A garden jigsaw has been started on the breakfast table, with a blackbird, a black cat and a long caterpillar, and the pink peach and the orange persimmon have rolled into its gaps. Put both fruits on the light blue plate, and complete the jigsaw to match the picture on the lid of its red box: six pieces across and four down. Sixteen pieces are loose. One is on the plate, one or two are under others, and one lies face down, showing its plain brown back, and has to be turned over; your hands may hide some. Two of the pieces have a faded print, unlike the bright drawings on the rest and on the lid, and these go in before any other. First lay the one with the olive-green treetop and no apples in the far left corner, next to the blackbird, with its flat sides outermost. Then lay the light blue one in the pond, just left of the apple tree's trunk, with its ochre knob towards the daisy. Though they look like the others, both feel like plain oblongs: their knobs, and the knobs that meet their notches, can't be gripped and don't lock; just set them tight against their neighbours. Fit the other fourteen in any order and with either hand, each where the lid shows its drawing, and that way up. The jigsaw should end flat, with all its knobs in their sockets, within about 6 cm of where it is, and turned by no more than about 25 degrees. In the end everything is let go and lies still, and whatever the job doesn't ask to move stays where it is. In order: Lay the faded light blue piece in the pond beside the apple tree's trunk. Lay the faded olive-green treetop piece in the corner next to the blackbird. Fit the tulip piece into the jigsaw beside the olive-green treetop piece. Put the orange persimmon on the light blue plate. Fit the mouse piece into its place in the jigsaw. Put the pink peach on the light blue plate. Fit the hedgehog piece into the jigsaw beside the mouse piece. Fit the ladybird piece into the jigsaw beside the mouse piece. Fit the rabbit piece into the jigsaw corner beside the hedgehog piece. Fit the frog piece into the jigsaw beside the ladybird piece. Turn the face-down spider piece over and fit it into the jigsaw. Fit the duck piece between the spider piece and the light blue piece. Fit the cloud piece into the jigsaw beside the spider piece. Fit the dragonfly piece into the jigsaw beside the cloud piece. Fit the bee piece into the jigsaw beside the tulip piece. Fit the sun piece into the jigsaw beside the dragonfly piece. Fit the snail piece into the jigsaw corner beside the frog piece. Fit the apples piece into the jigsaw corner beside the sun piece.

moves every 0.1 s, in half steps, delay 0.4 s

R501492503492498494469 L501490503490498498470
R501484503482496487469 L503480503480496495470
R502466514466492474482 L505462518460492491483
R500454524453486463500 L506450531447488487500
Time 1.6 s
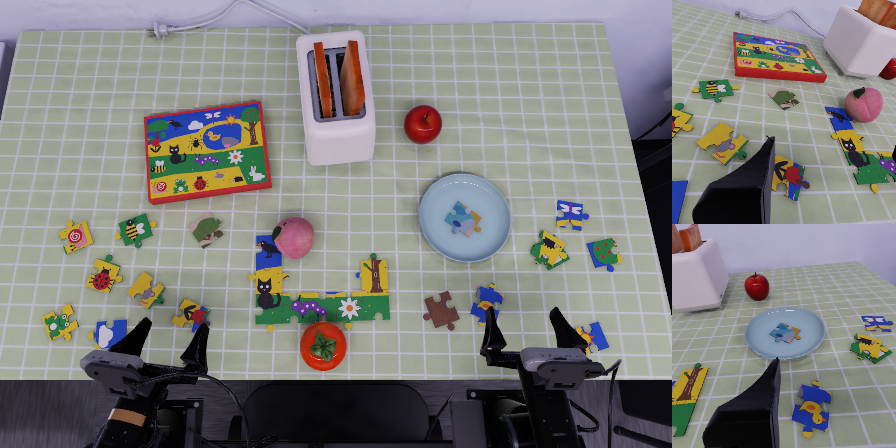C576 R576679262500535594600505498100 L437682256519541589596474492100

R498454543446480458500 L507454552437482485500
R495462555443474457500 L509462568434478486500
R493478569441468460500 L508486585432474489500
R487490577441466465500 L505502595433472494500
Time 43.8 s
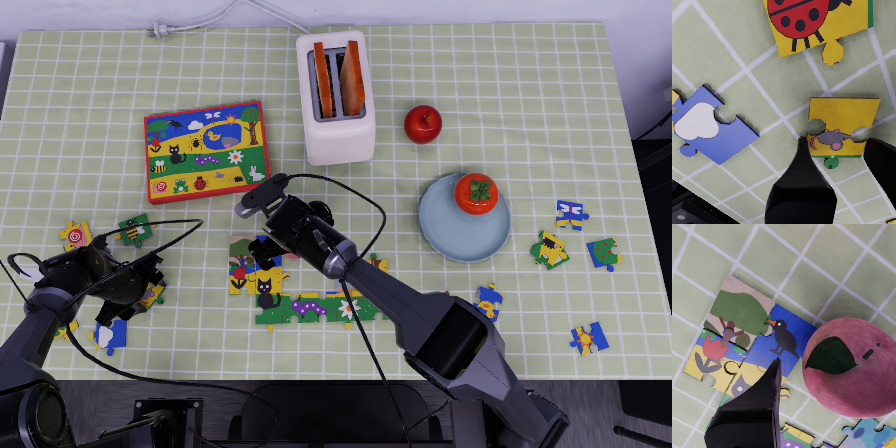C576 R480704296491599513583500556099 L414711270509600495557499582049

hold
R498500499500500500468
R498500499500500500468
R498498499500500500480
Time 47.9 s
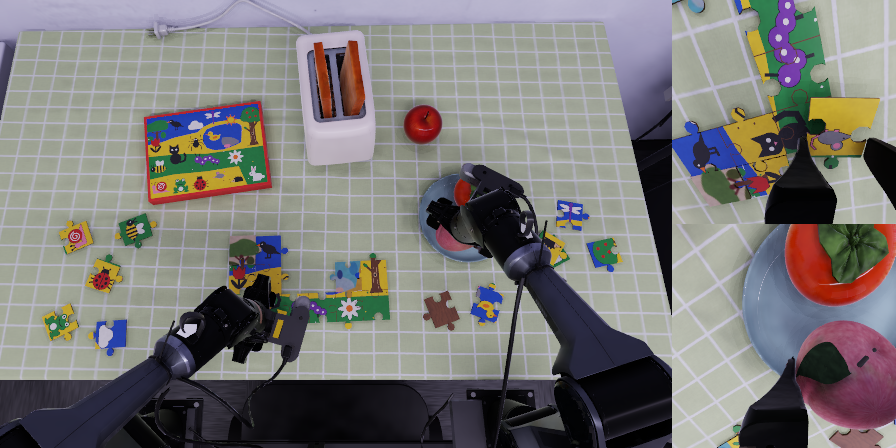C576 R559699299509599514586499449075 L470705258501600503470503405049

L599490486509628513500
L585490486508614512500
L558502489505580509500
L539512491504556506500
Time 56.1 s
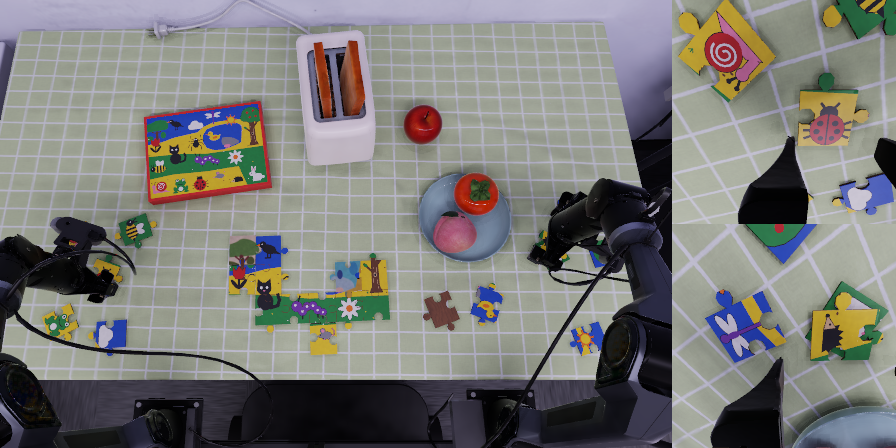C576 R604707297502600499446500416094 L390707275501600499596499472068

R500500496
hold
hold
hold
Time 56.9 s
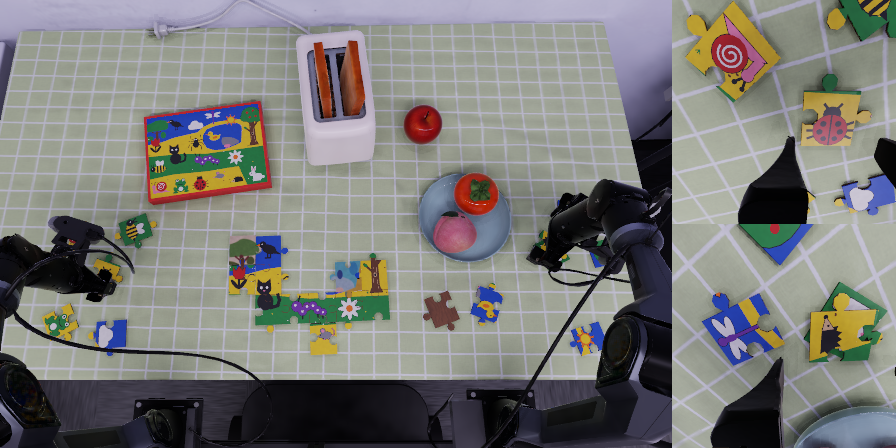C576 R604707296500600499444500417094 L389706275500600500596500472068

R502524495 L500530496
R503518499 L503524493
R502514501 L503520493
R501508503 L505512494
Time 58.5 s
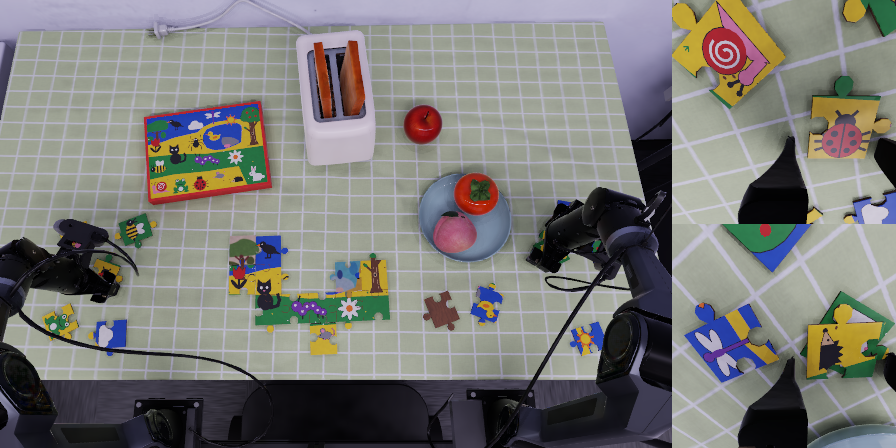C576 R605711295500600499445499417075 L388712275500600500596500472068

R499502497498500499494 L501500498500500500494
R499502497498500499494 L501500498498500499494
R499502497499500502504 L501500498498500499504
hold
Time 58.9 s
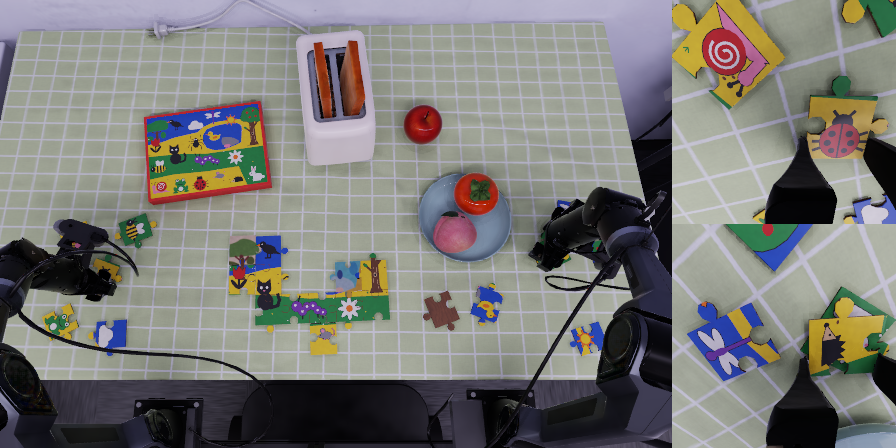C576 R605711295500600499445500417055 L388712275500600501596500472049

R496484494500494500500
R492468490498490499500
R468462468500464500500
R450458446500440500500
R416470420500400500500
R394480404500372500500
R401488418503376499500
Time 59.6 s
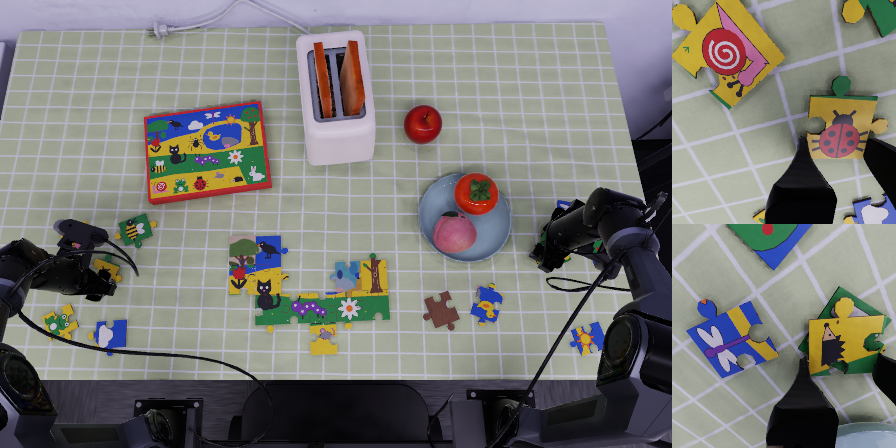C576 R604710294500600499447500415055 L388712275500600501596500472049

R420490444504392500500
R433490463507408499500
R437490465507414499500
R432490465506410501500
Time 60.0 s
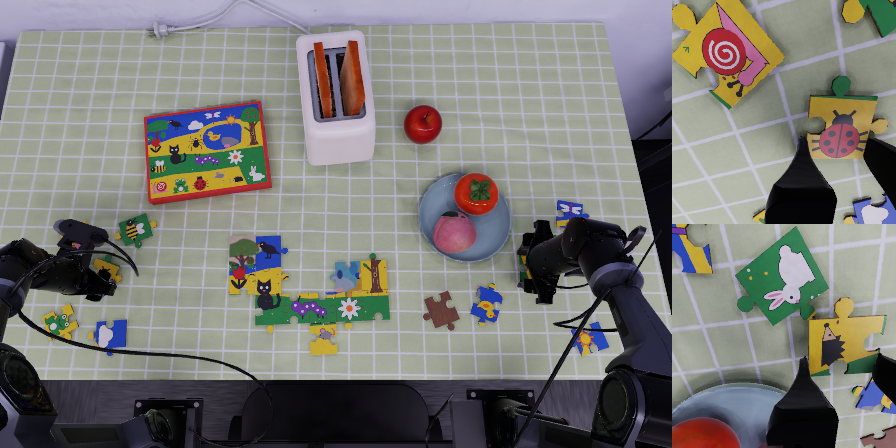C576 R589706280500600496499496400055 L388712275500600501596500472049

R432492467506406501500
R431492469506402501500
R430492470506404501500
R429492472506402501500
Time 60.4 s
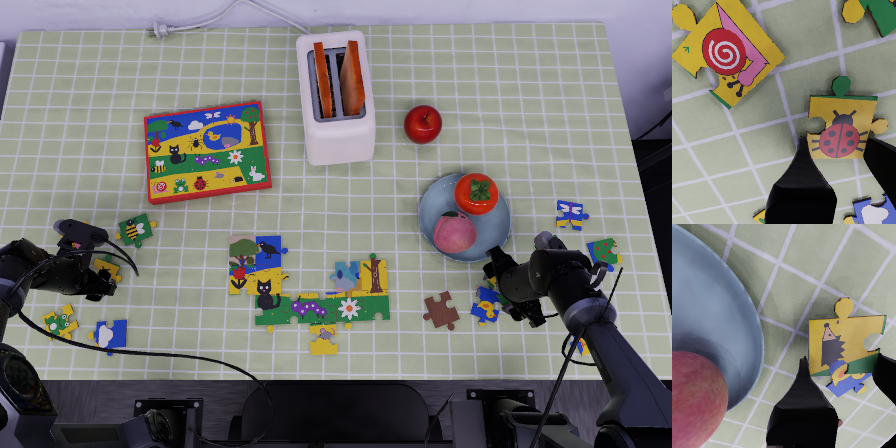C576 R576706271500600497550497414055 L388712275500600501596500472049

R426492475505400502500
R425492477505398502500
R425492477505398502500
R422492478505400502500
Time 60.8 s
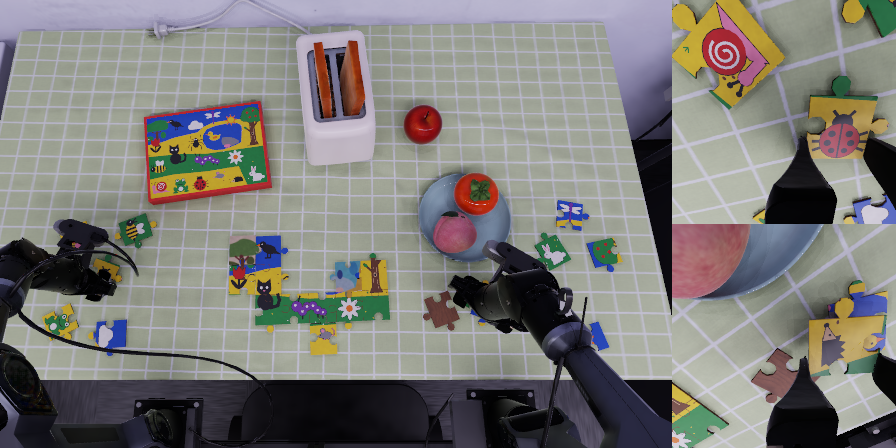C576 R564706264501600498588498452055 L388712275500600501596500472049

R421492482505402502500
R418490487505404502500
R415490490505404504500
R413492493505406504500
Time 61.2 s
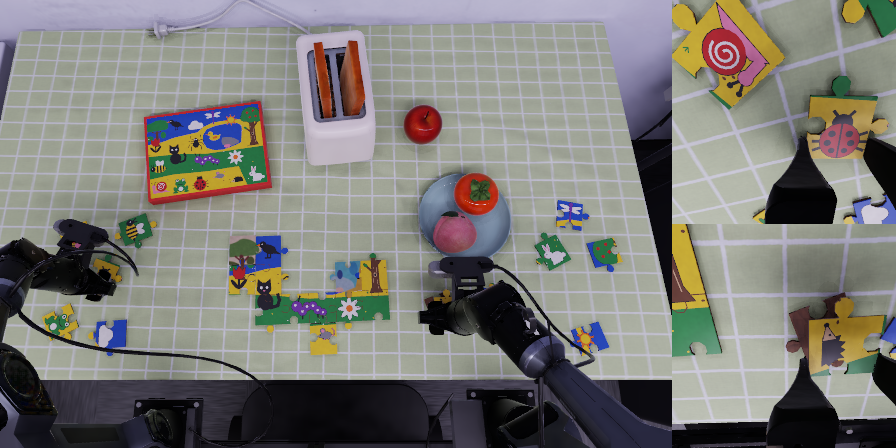C576 R552706258501600498600499507055 L388712275500600501596500472049

R413492493505410504500
R410492494505412504500
R410492494503414503500
R406492495503410503500
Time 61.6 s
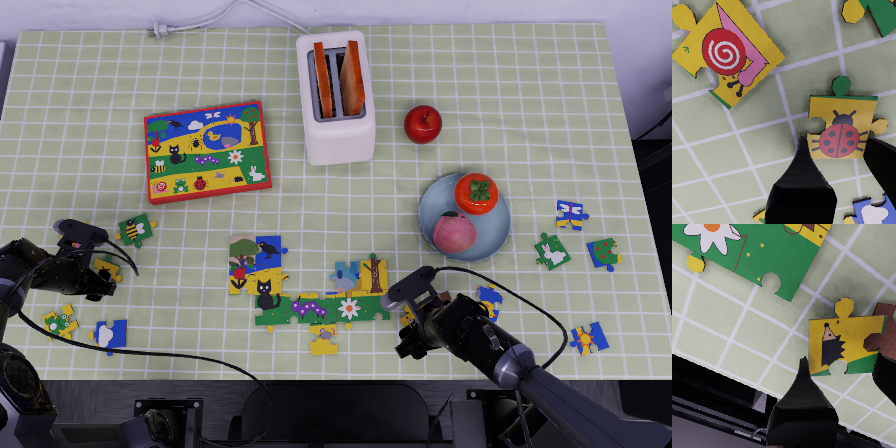C576 R540706252501600498581500558055 L388712275500600501596500472049

R400492494503408503500
R418504496503428503500
R440516497502448501500
R465518500502472501500
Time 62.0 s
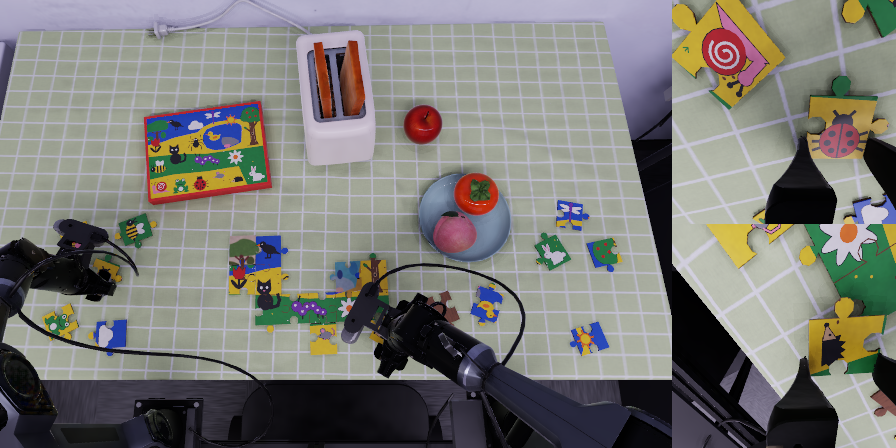C576 R527706250500600499544501590055 L388712275500600501596500472049

R476512504501484503500
R481502509503492503500
R482494510504496506500
R483492508504498506500
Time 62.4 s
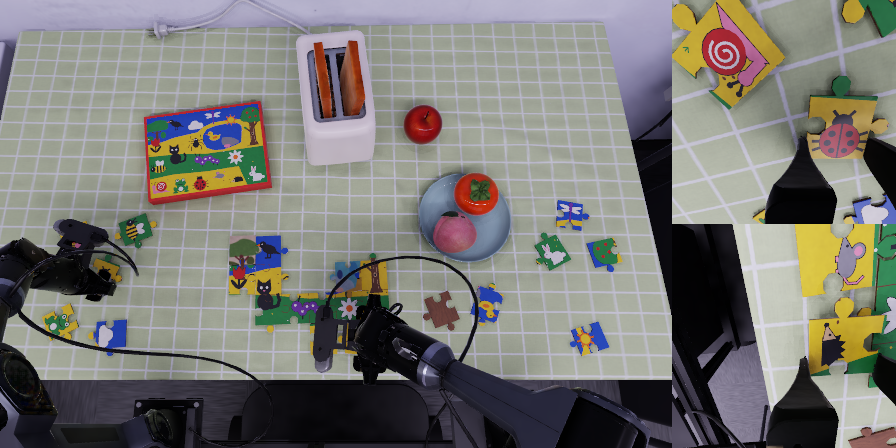C576 R516709248501600498507502600055 L388712275500600501596500472049

R483490508504498506500
R485490509504498506500
R486490507
R486492507
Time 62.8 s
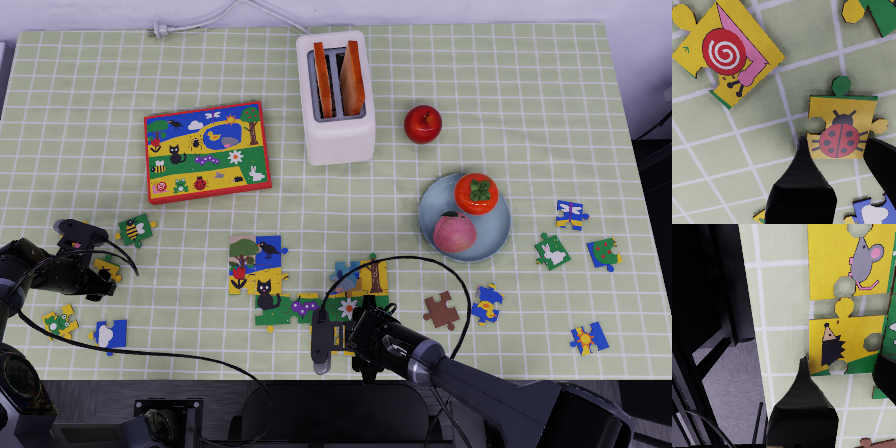C576 R516711248502600498503502600055 L388712275500600501596500472049

R491492505
R494494504
R497496501
hold
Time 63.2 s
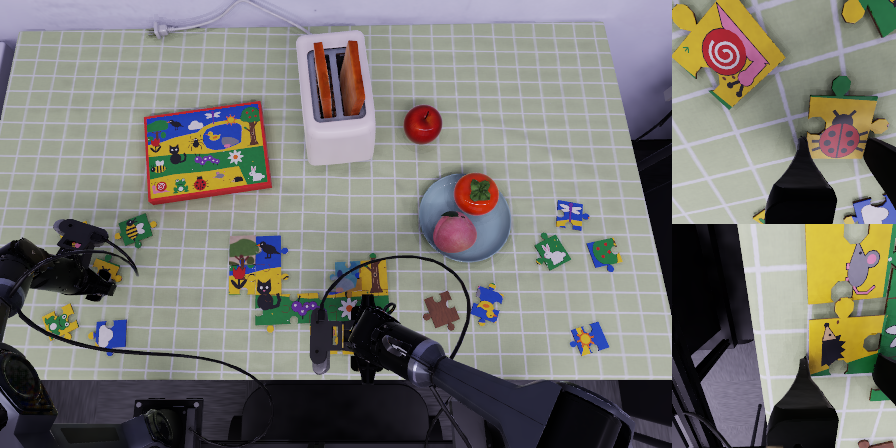C576 R515710248501600498503502600055 L388712275500600501596500472049

hold
hold
hold
hold
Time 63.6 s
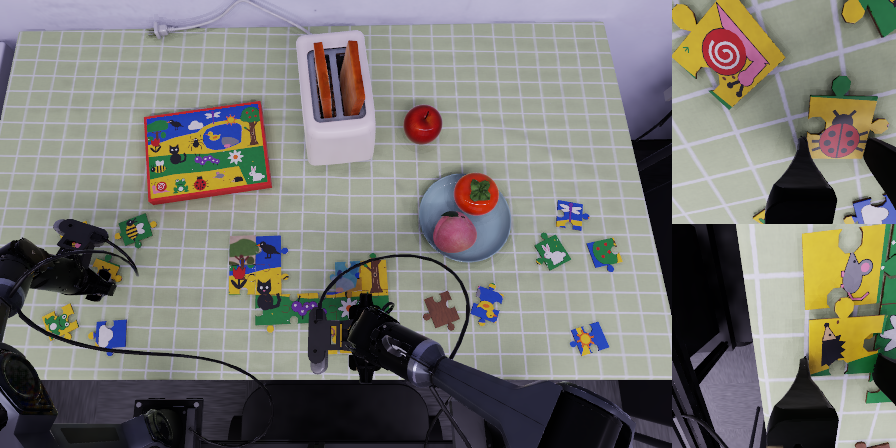C576 R514710249500600499502501600055 L388712275500600501596500472049

R499504502501498498500
R496508500501496498500
R496508500
R496510498498496499500
R500512500
R500512500
R501510498
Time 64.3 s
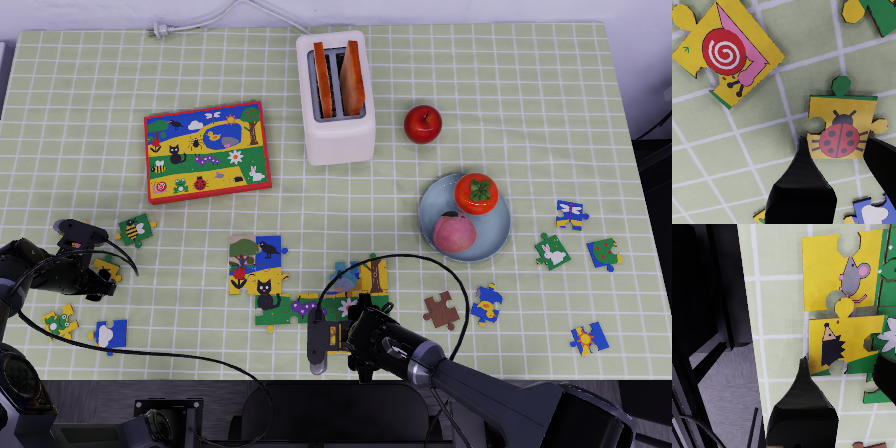C576 R513709249499600500501500600055 L388712275500600501596500472049

R501510498
R501510498499500497500
R501510498
R501506498
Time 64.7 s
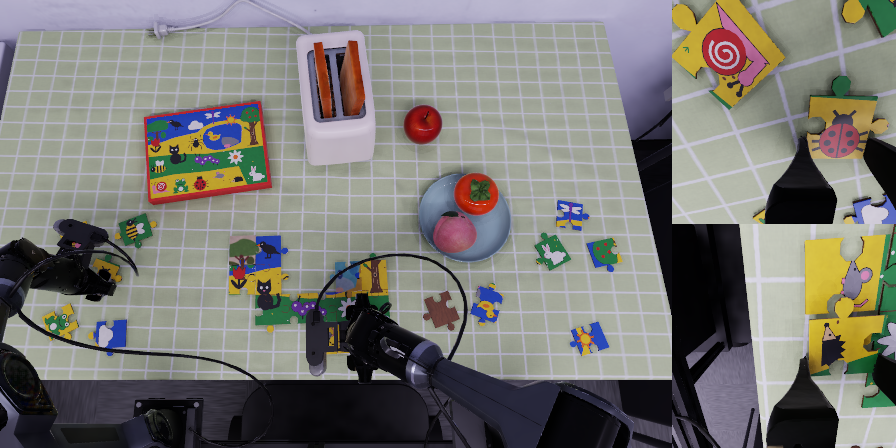C576 R513710249499600500499500600055 L388712275500600501596500472049

hold
hold
hold
R500502500500500500514
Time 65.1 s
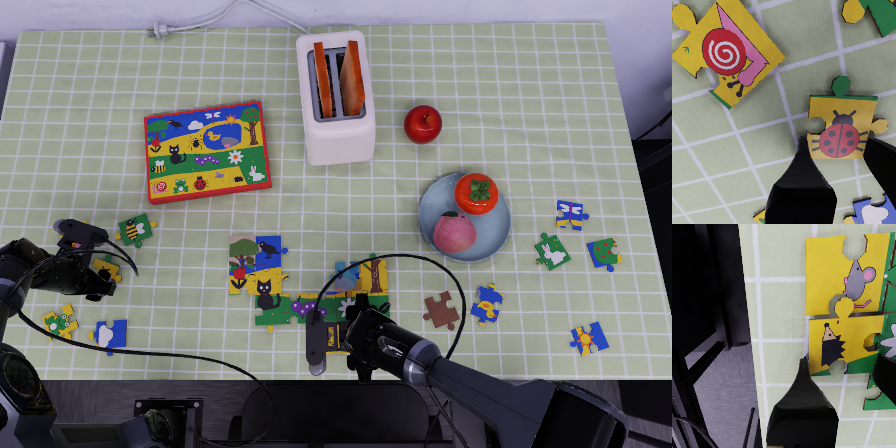C576 R513711249499600500499500600055 L388712275500600501596500472049

R500500500500500500509
hold
hold
hold
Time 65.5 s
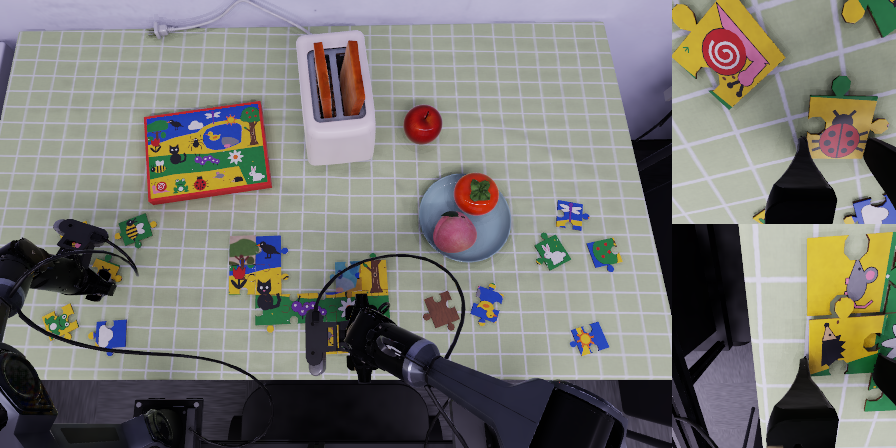C576 R513711249500600500498500600057 L388712275500600501596500472049

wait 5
R507484503500500500504 L507484499500498500500
R514466504 L512466497500496500500
R544462514500510500500 L541456488500488500500
R574464525498516499500 L567450482502480501500
R620480537496530498500 L609464468502472501500
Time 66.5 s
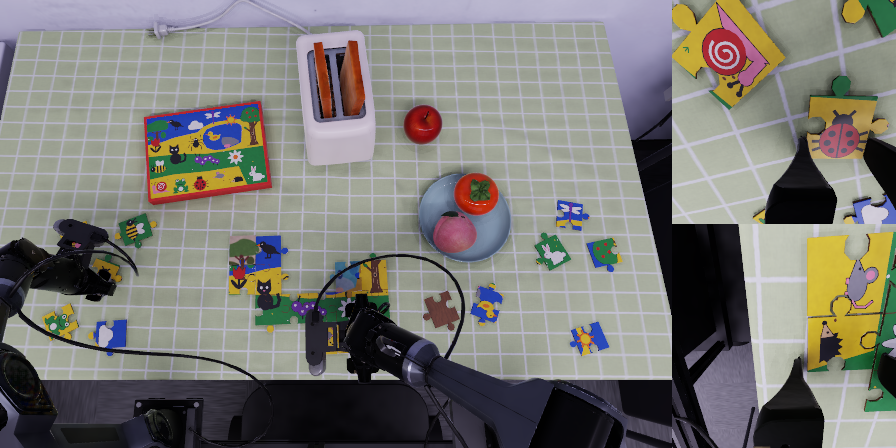C576 R513711249500600500498500600065 L388712275500600500596500472049

R651494540495538496500 L637482455501468498500
R665500542495548496500 L651494448501470498500
R665500544496554498500 L653496449501474498500
R662500545498560499500 L651496452503482499500
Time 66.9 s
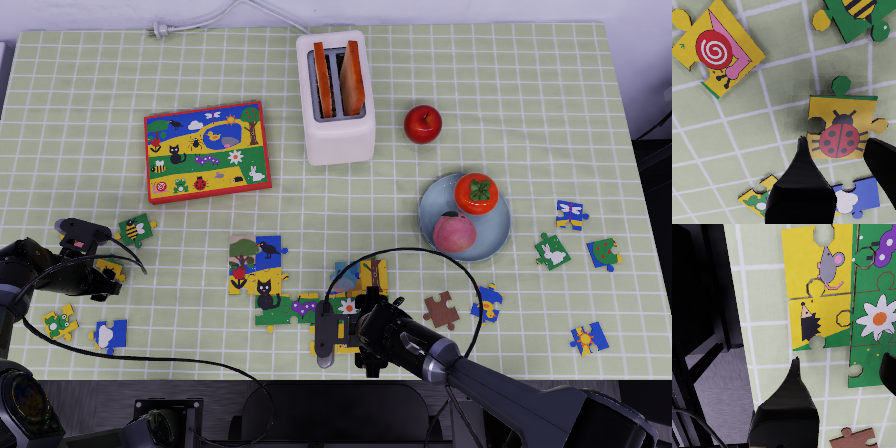C576 R518706253497600502505498600068 L395706274500600501598500478049

R660500544497564501500 L649496453504486500500
R660500544497566501500 L649496453504492500500
R658500543497566501500 L649496453504494500500
R656500542497560501500 L648496455504494500500
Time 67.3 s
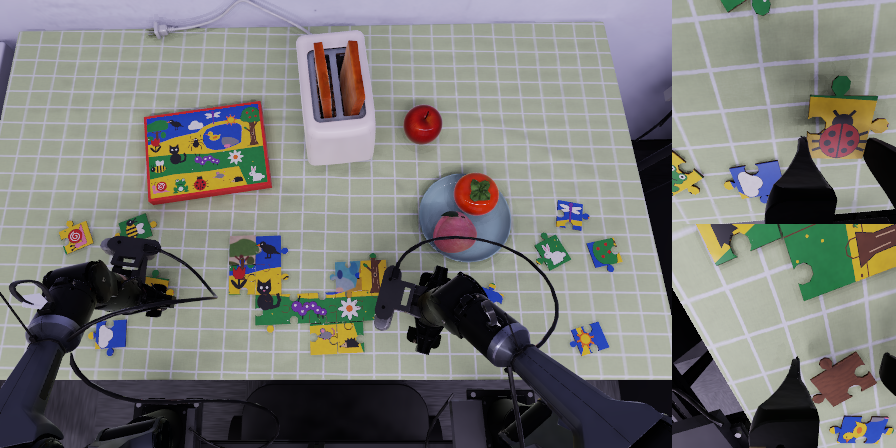C576 R544705262499600501533500595068 L420705266501600498600499490049

R657502547497558501500 L649496453503492497500
R656502549499550502500 L651496457503486497500
R655502546497546501500 L652496459503482497500
R633502536497534503500 L633496464503478497500
